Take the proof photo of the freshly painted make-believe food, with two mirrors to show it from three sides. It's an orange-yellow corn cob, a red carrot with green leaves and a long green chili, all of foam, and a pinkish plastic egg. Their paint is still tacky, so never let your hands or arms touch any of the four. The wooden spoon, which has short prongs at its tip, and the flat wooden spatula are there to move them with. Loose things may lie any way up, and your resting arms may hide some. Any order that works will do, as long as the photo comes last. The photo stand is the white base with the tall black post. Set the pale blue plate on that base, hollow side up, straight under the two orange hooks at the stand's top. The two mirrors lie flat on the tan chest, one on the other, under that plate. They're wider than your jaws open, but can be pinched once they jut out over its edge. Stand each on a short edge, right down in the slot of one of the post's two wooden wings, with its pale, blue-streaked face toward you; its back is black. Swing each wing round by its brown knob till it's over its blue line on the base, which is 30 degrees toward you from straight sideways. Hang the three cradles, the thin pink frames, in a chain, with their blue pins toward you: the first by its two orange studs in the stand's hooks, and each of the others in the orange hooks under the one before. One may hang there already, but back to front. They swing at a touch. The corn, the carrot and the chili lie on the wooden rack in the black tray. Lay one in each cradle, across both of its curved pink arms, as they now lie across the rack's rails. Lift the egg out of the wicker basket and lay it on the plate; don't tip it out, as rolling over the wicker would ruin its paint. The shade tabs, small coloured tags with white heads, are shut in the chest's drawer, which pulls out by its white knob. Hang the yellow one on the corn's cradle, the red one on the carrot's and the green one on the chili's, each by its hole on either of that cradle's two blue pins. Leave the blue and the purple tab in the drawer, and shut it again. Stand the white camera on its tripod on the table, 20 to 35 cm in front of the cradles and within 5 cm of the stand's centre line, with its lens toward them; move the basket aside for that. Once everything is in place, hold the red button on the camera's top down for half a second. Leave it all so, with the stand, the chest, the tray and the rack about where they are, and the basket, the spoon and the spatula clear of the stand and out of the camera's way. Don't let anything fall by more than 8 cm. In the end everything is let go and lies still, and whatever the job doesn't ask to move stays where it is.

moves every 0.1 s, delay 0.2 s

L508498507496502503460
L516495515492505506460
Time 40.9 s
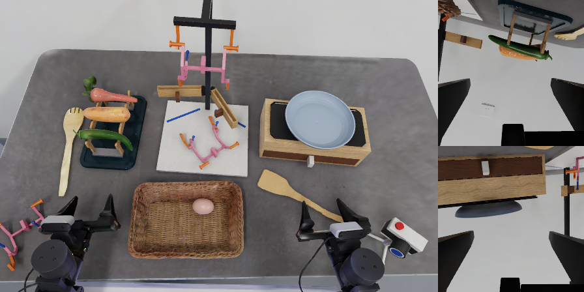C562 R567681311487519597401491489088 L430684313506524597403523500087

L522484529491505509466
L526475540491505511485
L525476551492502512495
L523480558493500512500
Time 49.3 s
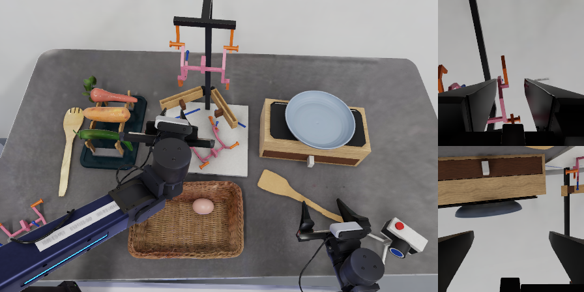C562 R567681311487519597401491489088 L480638346499516599401488501028

L508484520506503495500
L506492523503502498500
L504494514
L503496504
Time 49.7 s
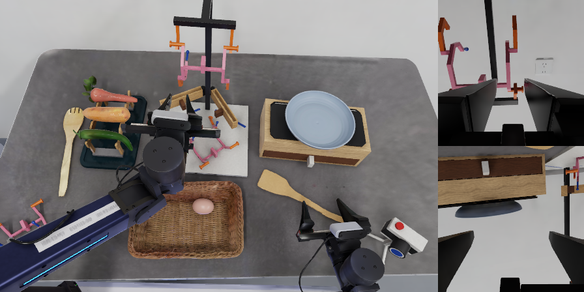C562 R567681311487519597401491489088 L483628350503503600400498503028

L502495499
L502495499
L502495499
L502495499
L501496499
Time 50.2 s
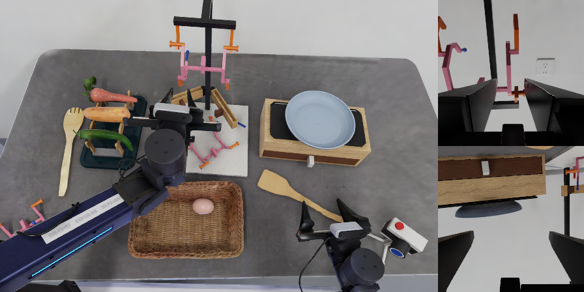C562 R567681311487519597401491489088 L484628352504503600400498504028

L501498500
hold
hold
hold
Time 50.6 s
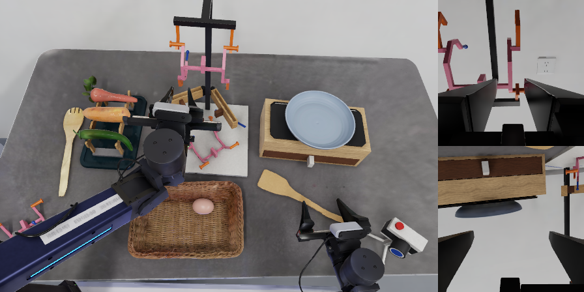C562 R567681311487519597401491489088 L484627352505502600400498505028

hold
L501497508501501499500
L502495515502501498500
L502495518
L501497518
L501499516
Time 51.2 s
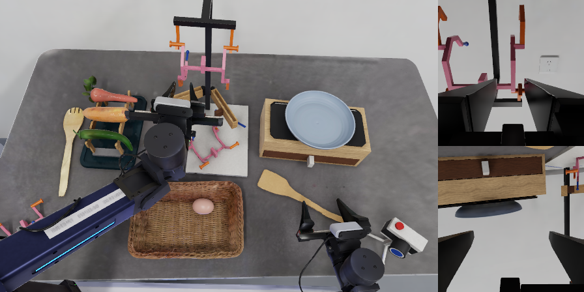C562 R567681311487519597401491489088 L484626356505501600400500505028

L501501516
L500501510
L500501504
hold
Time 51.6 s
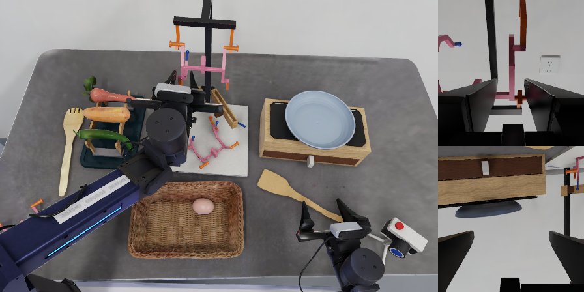C562 R567681311487519597401491489088 L485626362506500600400500506028

hold
L500502500499500500472
L500502500499500500472
L500502500500500500485
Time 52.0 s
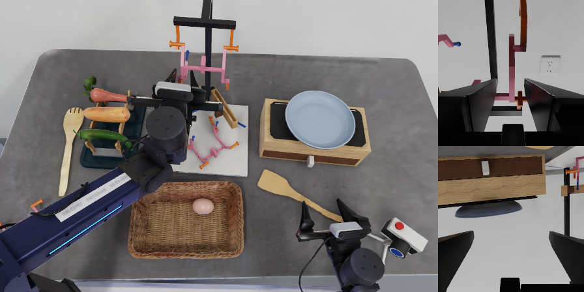C562 R567681311487519597401491489088 L485625362506500600400500506015

L500501500500500500495
L500501500500500500495
L500501500500500500495
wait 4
R496500502493502506460 L500495500
R492499505485503513460 L500489500
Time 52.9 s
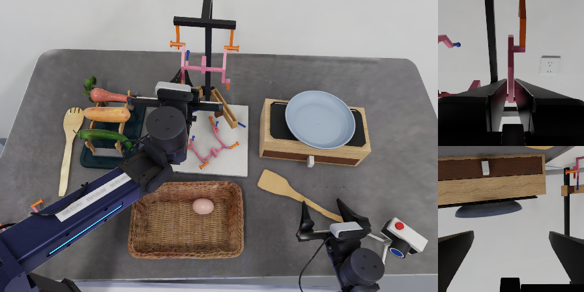C562 R567681311487519597401491489088 L485625362506500600400500506005

R487494510477508522460 L499489494
R483492513472512529476 L499490487
R477497518468517533488 L498493480
R473502521467522534500 L497496477
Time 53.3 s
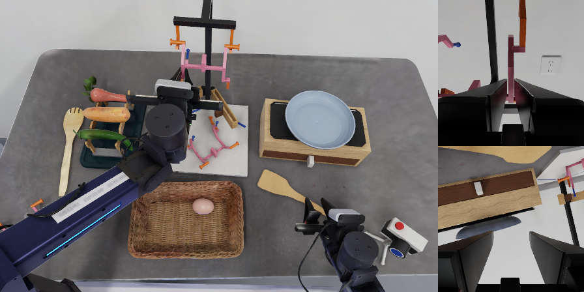C562 R562681313485539591404472497037 L485624361506501600400500506005

R469504524468527534500 L496497470
R467505526469530532500 L496497464
R464505528470534530500 L489497459
R461506528471536529500 L483499457
